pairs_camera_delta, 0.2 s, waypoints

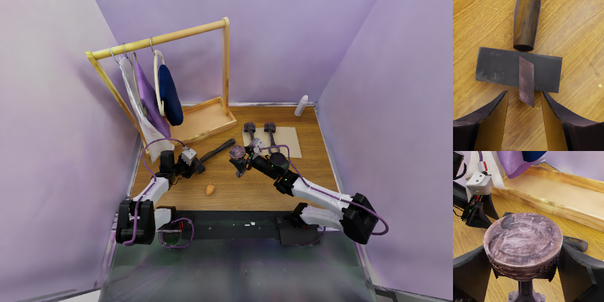R 45 15 831, -82 -48 30, 57 -72 41, 71. L -183 85 1005, 55 -24 80, 74 59 -33, 40. Camera 976, 0 -49 -87

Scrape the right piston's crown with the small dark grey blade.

R: position x=-1 y=-4 z=-5 rotation rx=+0.8 ry=-0.7 rz=+0.4 grip=-40 | L: grip=-1
